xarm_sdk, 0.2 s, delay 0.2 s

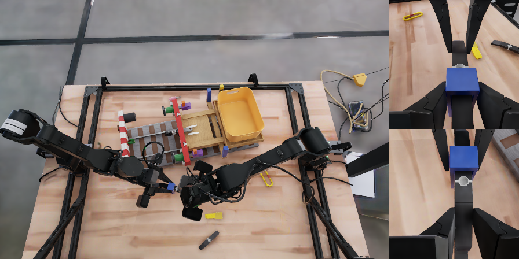R -123 28 115, 14 54 -83, 97 -25 0, 15. L -108 88 109, -22 -84 -50, -97 25 -1, 25. Camera -315 -10 1017, 43 1 -90, -1 -100 -1
right.set_servo_cartesian([-123.3, 27.8, 115.0, 180.0, -34.2, 75.3])
right.set_gripper_position(161)
left.set_servo_cartesian([-107.9, 87.9, 109.0, -179.2, -60.0, -105.4])
left.set_gripper_position(264)

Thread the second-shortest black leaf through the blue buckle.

right.set_servo_cartesian([-121.2, 38.0, 115.8, 180.0, -32.1, 75.3])
right.set_gripper_position(0)
left.set_servo_cartesian([-108.0, 87.9, 109.1, -179.2, -60.0, -105.4])
left.set_gripper_position(0)
